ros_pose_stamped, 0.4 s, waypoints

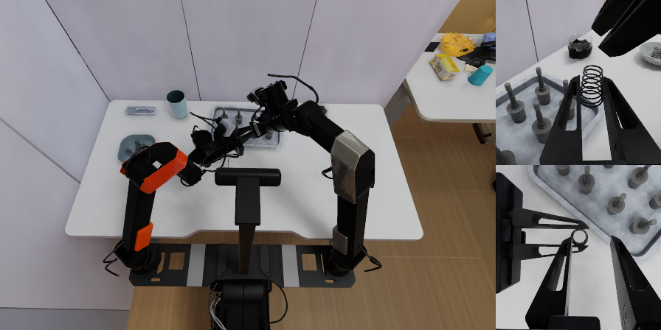R 371 -46 205, 53 39 -75, 59 -81 -1, 31. L 373 -29 165, 56 -83 1, -83 -56 0, 17. Camera -163 -8 873, 49 -1 -87, 1 -100 2
right_pose: {position: {x: 0.3706, y: -0.0463, z: 0.2048}, orientation: {x: -0.890, y: -0.289, z: -0.333, w: 0.111}}
right_gripper: {position: 0.0309}
left_pose: {position: {x: 0.3733, y: -0.0295, z: 0.1646}, orientation: {x: 0.623, y: -0.330, z: 0.627, w: 0.332}}
left_gripper: {position: 0.0166}

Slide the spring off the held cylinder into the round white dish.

right_pose: {position: {x: 0.3682, y: -0.0408, z: 0.2040}, orientation: {x: -0.897, y: -0.279, z: -0.328, w: 0.103}}
right_gripper: {position: 0.0297}
left_pose: {position: {x: 0.3754, y: -0.0317, z: 0.1639}, orientation: {x: 0.624, y: -0.331, z: 0.625, w: 0.331}}
left_gripper: {position: 0.0030}
